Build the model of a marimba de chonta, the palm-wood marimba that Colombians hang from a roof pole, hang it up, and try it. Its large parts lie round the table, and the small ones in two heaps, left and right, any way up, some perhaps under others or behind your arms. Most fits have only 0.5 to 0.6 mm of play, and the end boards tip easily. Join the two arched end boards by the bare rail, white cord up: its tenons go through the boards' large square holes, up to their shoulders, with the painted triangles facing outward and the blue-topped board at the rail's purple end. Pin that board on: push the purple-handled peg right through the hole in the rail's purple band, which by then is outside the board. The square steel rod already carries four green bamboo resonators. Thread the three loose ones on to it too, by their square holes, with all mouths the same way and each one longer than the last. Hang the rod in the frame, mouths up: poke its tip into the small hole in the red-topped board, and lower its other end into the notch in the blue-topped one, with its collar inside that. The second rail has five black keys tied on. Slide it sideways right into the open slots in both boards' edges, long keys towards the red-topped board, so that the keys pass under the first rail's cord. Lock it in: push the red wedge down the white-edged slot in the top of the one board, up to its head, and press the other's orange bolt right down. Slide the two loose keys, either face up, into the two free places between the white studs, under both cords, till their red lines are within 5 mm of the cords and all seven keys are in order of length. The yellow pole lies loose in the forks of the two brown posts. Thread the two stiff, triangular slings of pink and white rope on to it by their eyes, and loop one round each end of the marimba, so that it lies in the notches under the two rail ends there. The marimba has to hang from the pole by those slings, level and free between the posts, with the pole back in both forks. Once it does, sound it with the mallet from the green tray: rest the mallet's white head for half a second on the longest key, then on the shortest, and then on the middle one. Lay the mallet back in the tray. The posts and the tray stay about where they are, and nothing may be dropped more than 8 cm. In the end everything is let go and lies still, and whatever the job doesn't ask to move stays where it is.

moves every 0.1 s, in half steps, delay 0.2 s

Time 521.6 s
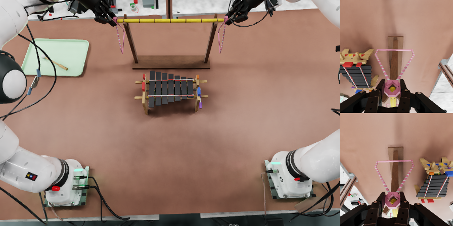C569 R563678429446584501497500400034e623596313 L436678430549587501500499600034e385601312

hold
hold
hold
hold
L499502502
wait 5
R495498497 L503498503
R493498496 L507498502498502501490
R491500496 L511498503
R489500499 L513498503
R489500499 L513498503
R490500501 L513498501
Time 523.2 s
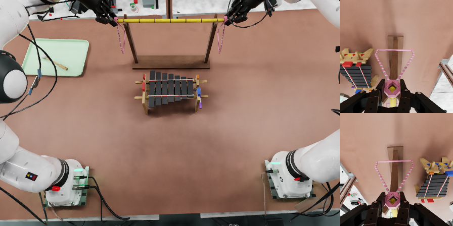C569 R561679429446584501498500400034e623596313 L437679430549587501500499600034e385601312

R488500501 L513498501
R488500501 L513498501
R490500501 L511498501
R492500502 L509498502
R497500503 L505498503
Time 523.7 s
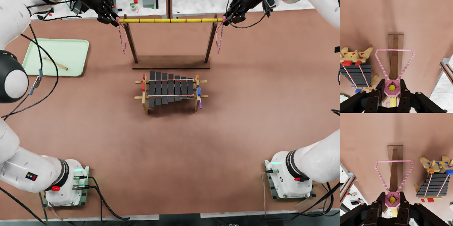C569 R559678429446584501497500400034e623596313 L439679430549587501500499600034e386602313

L505498503
L502498501
hold
hold
hold
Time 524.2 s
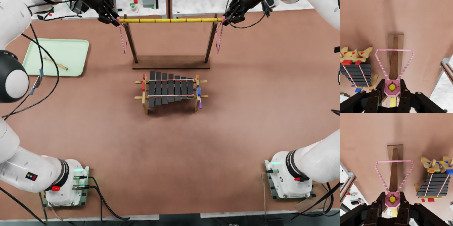C569 R559678429446584502497500400034e623596313 L439679431549587500500499600034e386602313

hold
hold
hold
hold
hold
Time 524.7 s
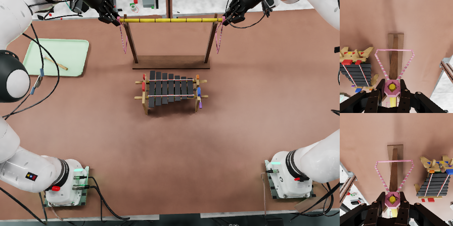C569 R559678429446584502497500400034e623596313 L440679431549587500501500600034e386602313

hold
R492498502499498496490 L502498499501500504490
R484496502499498490490 L506496498501500510490
R482482503499500490490 L508482500501500510490
R480468503499500490490 L510470499501500510490
R489454499 L507454494
R497444495 L501444487
R501456466 L497456457
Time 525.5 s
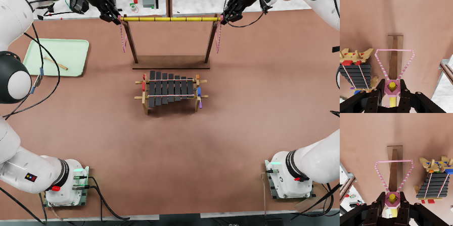C569 R556675428451587501497500400034e622596312 L441675431543590501500499600034e387602312

R503470435 L495470427
R504482432 L496482424
R507492411 L494490402
R508496400 L493494390
R510500414 L493496405
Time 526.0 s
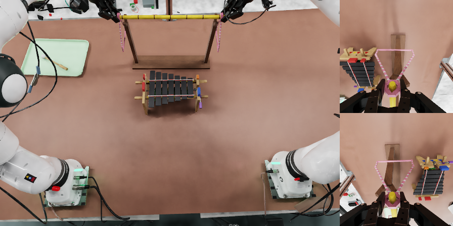C569 R555669422452587500498499400034e623594307 L442670425542591500501500600034e386599308

R508504409 L495500398
R507508405 L497506391
R508510415 L498508401
R505518412 L503518396
R503526410505502503490 L506524393
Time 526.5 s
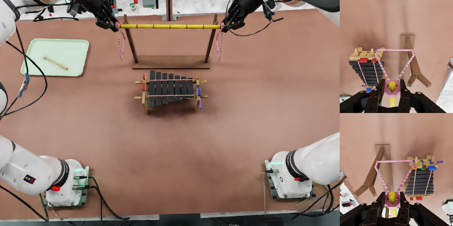C569 R555670408452587499499498400034e628590297 L442670411542591499501501600034e382593297

R500528417 L507528397503498497490
R499532413 L510530392
R498532409505500503490 L509532388
R498528416505502505490 L509528394
R497528414503502505490 L508528392505498497490
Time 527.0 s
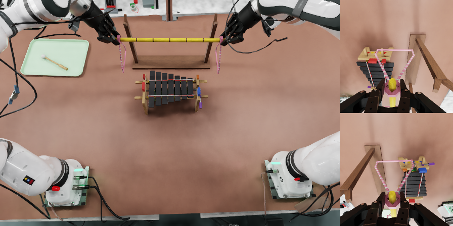C569 R553675394452588498500498400034e632588288 L444676397543590499500501600034e378590286

R494530408503502505490 L509530390505496497490
R493526415504502507490 L507526397505496497490
R492534415504502507490 L509534396505496497490
R492542415503502510490 L510542398505498497490
R494534433503504510490 L507534417505498497490
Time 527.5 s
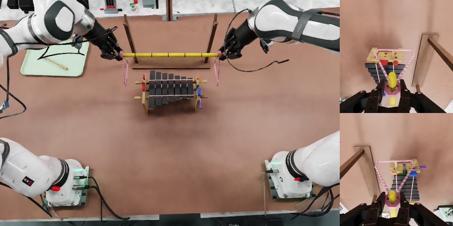C569 R551682381453588499501499400034e635587281 L446682382542591499499501600034e374588277

R499540449502504508490 L505540434505498495490
R498546463502504508490 L503544449505496495490
R500550475502502508490 L504550462504496493490
R500550484505502509490 L504548468504498493490
R500548492505500509490 L505544474504500493490
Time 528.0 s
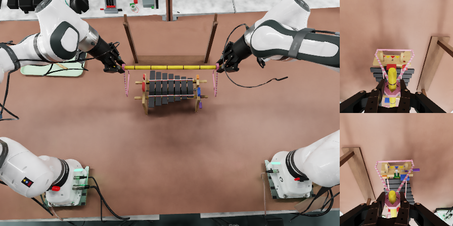C569 R550691372453588498500498400034e637587278 L447692373542591500498501600034e372587272

R499534496504500507490 L505530480505502495490
R498530499504500507490 L504528484505502495490
R498526501504500507490 L505528488505504495490
R498526501504500507490 L505530488503504495490
R498526501504500507490 L505530488503504495490
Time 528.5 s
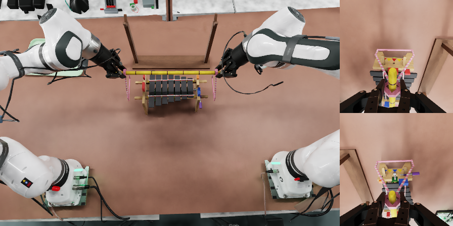C569 R550697371453588498500498400034e636587279 L447697372542591501497501600034e373588273

R498526501504500507490 L505530488505502495490
R500526500504500507490 L505528488504502493490
R500524500504500507490 L505526488505502495490
R500518500504500507490 L505520486505504495490
R500512500504502507490 L503514489505504495490
